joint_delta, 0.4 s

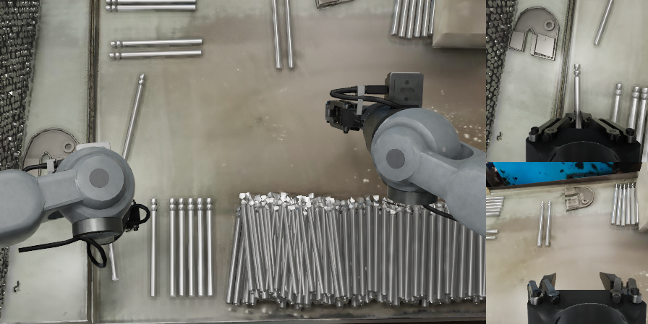R joints 43 31 -93 109 134 -17 44, 559 -226 115, 53 9 -84, 3 -100 -9, 70. L joints -25 -48 78 -110 -160 11 -78, 391 148 45, 9 12 -99, 14 -98 -10, 10. Camera 112 -49 1229, 31 -1 -95, -2 -100 0

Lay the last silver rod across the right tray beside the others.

R500500500500500500500499 L522451409634458305496490
